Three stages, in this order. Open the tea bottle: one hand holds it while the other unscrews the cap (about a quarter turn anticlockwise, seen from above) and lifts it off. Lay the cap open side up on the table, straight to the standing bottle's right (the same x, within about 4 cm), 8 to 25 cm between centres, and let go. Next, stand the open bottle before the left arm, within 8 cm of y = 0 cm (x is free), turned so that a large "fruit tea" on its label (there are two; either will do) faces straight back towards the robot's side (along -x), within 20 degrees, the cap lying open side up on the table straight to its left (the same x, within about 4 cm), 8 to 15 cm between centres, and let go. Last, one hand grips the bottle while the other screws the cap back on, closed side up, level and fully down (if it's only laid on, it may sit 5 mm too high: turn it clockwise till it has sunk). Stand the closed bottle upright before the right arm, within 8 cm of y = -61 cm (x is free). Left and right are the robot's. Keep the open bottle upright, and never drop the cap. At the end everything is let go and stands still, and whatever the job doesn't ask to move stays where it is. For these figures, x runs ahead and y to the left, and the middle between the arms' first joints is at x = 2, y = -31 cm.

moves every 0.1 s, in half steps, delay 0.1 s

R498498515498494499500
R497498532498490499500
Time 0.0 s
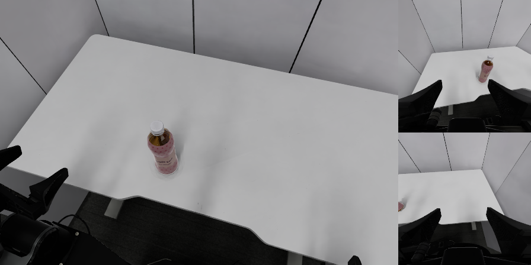C560 R576615254526551582595502469099 L430605296537543582591500459100

R489498559495480497500
R485498579494474493500
R481498580494472493500
R473502580494470493500
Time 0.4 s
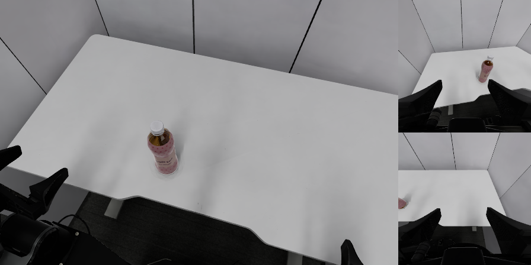C560 R574614262518553583598500478099 L430605296537543582591500459100

R464506581494470493500
R460508582494468493500
R451510578496468493500
R444512576498470492500
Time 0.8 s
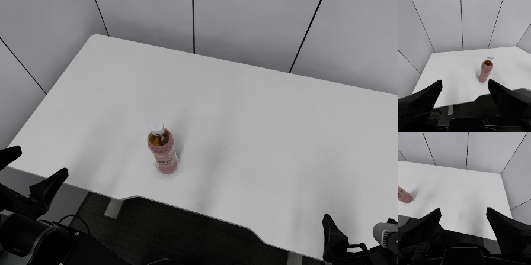C560 R569615275505556582600497496099 L430605296537543582591500459100

R443514572498472492500
R465510551500482494500
R459512545500480494500
R444514547499476496500
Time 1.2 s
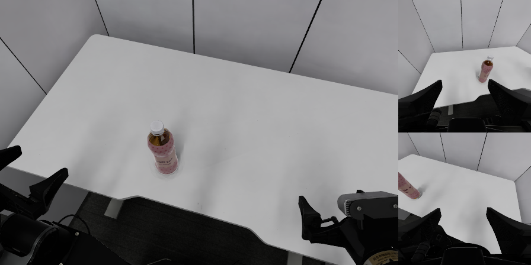C560 R561617285495558581599494511099 L430605296537543582591500459100

R432520552499472496500
R453512540501480496500
R448510537503480497500
R438512540503476497500
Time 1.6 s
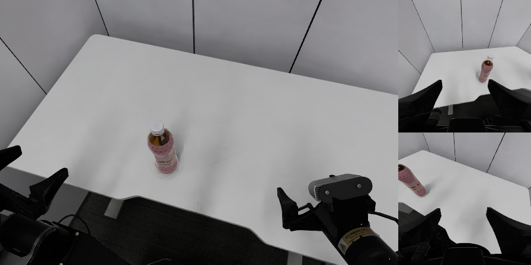C560 R552621291485559579597493524099 L430605296537543582591500459100

R425516544503472497500
R445508534503480497500
R443506535506480498500
R437510541507478502500
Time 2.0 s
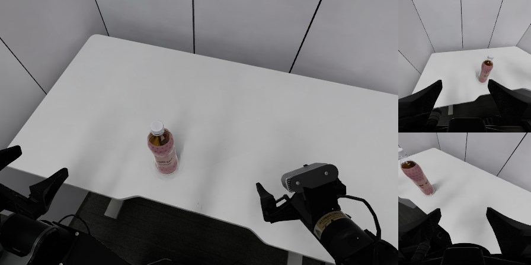C560 R542624297476560576593492536099 L430605296537543582591500459100

R424514546509476504500
R441508535509482502500
R441508535508482506500
R434514537510482506500
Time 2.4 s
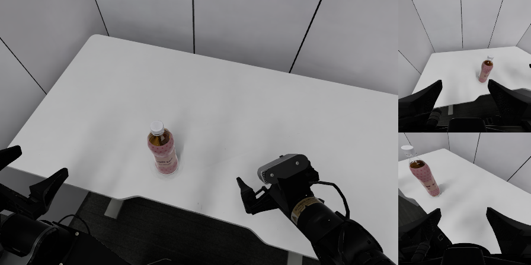C560 R533629302468559574589492545099 L430605296537543582591500459100

R423518542510478507500
R441510533510482506500
R440512529510484507500
R431516530511482509500
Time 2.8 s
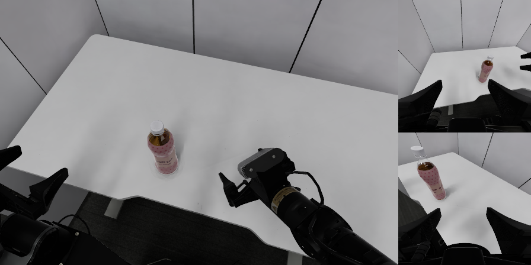C560 R523632307458555572584493554099 L430605296537543582591500459100

R420524533511478511500
R439514525509484510500
R437514520510484512500
R428520518510482512500
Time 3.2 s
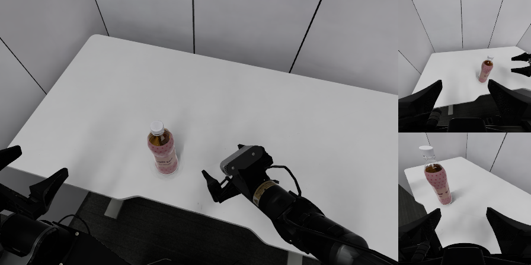C560 R513637311449550570579495561099 L430605296537543582591500459100

R417526521513478515500
R436516516510484512500
R443514510511484511500
R444514507510484512500
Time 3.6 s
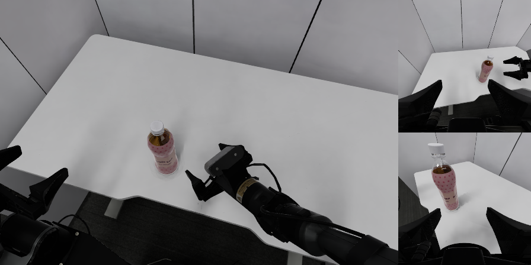C560 R503642314440544567574498567099 L430605296537543582591500459100

R444516507510484512500
R450512506509486510500
R457508504508488508500
R467504501508490506500
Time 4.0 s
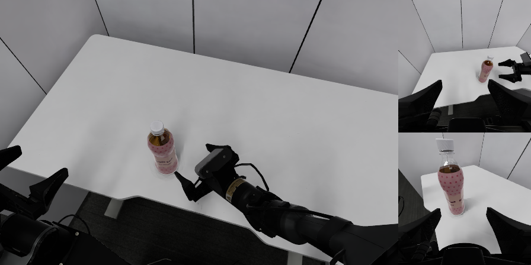C560 R496646315434539564570500572099 L430605296537543582591500459100

R471502502506492507500
R473502501505492505500
R473504501505492505500
R475504499505492505500
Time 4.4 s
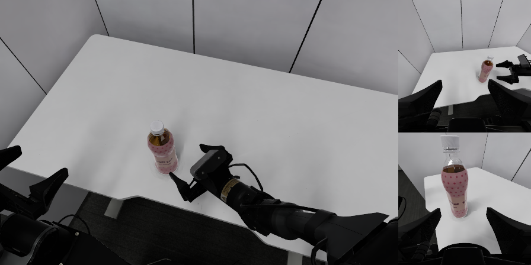C560 R492647315431536563568501574099 L430605296537543582591500459100

R475504499505492505500
R479502500505494505500
R484498500505494503500
R487496499504496501500
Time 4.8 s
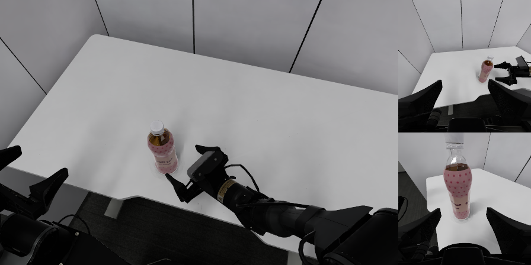C560 R490648315429534562566502575099 L430605296537543582591500459100

R490496501
R492496500
R492496500
R494498500
R494498500
R494498500
R494498500
R494498502
R494498502
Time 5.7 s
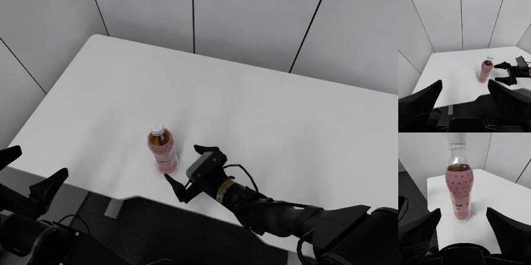C560 R489648315428533561565501576099 L430605296537543582591500459100

R494498502
R496498501
R496498499
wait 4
R491502507
R484504511
R467512522
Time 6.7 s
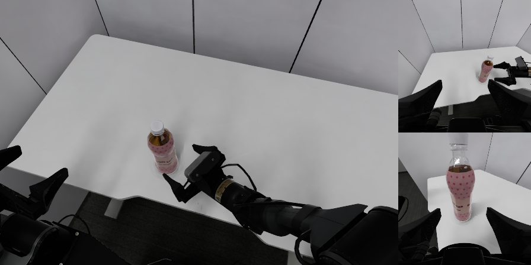C560 R488648315428532561565501576099 L430605296537543582591500459100

R455520531
R448524537
R448528537
R461526530
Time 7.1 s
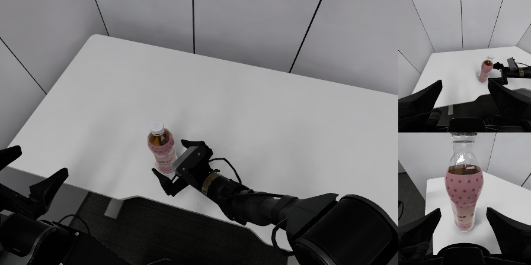C560 R479650320427531561564500577099 L430605296537543582591500459100

R473522522
R489516511
R498510507
R503506503498502499460
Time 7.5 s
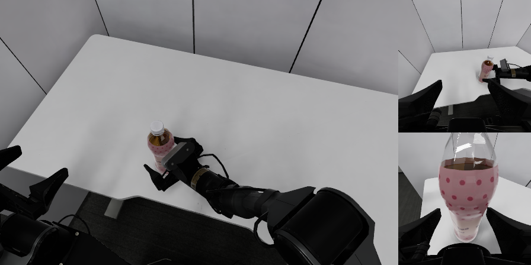C560 R475653323427531561564500577099 L430605296537543582591500459100

R503504503498502499460
R502506501498502499460
R502506501498502499460
R502506499498500499460
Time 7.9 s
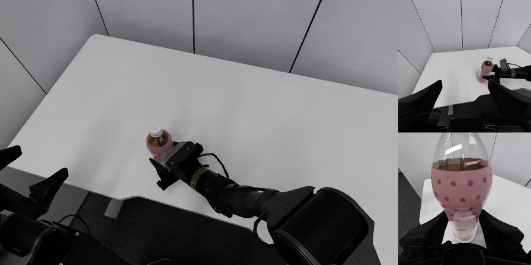C560 R475653324427531561564500577061 L430605296537543582591500459100

R502506499498500499460
R502506499498500499460
R501490502500500500490 L507494502499504502500
R499472504501502504490 L514488504497510505500
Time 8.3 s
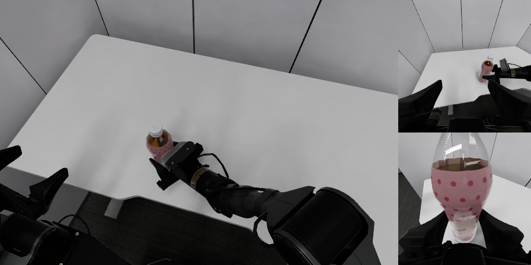C560 R475653324427531561564500577061 L430605296537543582591500459100

R505446511506502507490 L530474510493518510500
R514420519509500510490 L544462517491526513500
R512416520511500509490 L541466513493524510500
R532414535512500513490 L544468515492526508494
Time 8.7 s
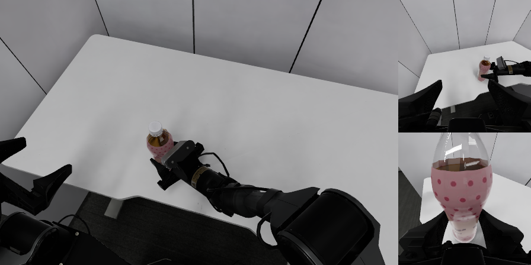C560 R476653324428534560564500577061 L433602298541548577587505451100

R551412548514502515490 L549468520490528509494
R558412552517502516490 L550468521490528509500
R563420555516502514490 L550470523493528510500
R565426553514500515490 L552472523492528508500
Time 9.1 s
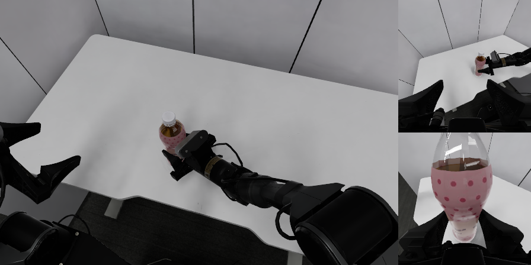C560 R484650330429534561565500576061 L440597301548555569579507439095

R567428554514498515490 L553472525492530508500
R548424545517498516490 L543478519493524504500
R546422545519498515490 L543480521495524504492
R551424550519498515490 L549482528493526504492
